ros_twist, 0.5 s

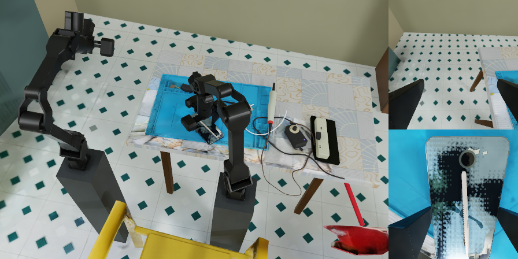R 252 -136 20, -3 -2 -100, 71 -71 -1, 76. L 354 298 282, 77 0 -64, -1 -100 -1, 86. Camera -535 -261 1148, 56 12 -82, 20 -98 0

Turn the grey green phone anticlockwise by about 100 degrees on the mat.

right_twist: {linear: {x: 0.002, y: -0.001, z: -0.005}, angular: {x: -0.01, y: -0.01, z: -0.01}}
right_gripper: {position: 0.035}
left_twist: {linear: {x: 0.000, y: 0.000, z: 0.000}, angular: {x: 0.00, y: 0.00, z: 0.00}}
left_gripper: {position: 0.086}
